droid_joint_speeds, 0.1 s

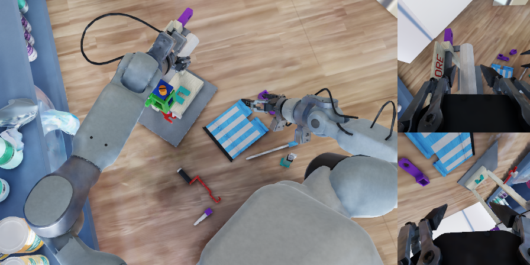R joints 60 -48 -131 113 -100 11 -6, 308 -419 226, 75 5 -66, 35 82 45, 97. L joints -20 -92 69 -65 -67 36 14, 535 -314 391, 20 -61 -76, -98 -16 -14, 58. Camera 116 44 1433, 19 -20 -96, -72 -69 0

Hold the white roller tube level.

[0.38, -0.29, -0.28, -0.01, 0.20, -0.06, -0.70, 0.03, 0.00, 0.00, 0.00, 0.00, 0.00, 0.00, 0.00, 0.43]
